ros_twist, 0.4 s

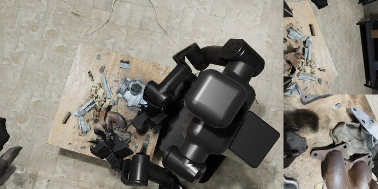R 221 168 37, 16 44 -89, 94 -34 0, 40. L 356 341 273, 78 -19 -59, -25 -97 -2, 105. Camera 224 165 1472, 5 -9 -100, -86 -52 0

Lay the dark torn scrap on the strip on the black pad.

right_twist: {linear: {x: 0.009, y: 0.006, z: -0.020}, angular: {x: 0.00, y: 0.01, z: 0.00}}
right_gripper: {position: 0.000}
left_twist: {linear: {x: 0.000, y: 0.000, z: 0.000}, angular: {x: 0.00, y: 0.00, z: 0.00}}
left_gripper: {position: 0.105}
